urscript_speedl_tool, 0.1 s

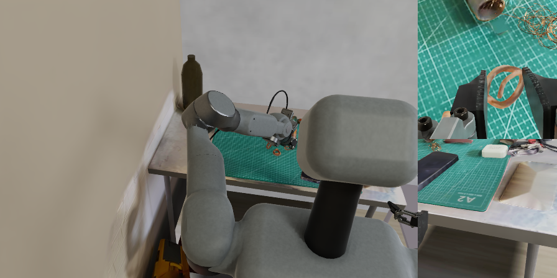R 612 784 702, -9 30 95, 100 4 8, 100. L 342 880 1094, 35 77 54, 83 1 -55, 24. Camera 908, 0 61 79, 100 0 0

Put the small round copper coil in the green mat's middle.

speedl(in_tool([0.000, 0.000, 0.000, 0.00, 0.00, 0.00]), a=5) # right
rq_move(0) # right
speedl(in_tool([-0.015, 0.002, 0.026, 0.00, 0.00, 0.00]), a=5) # left
rq_move(255) # left
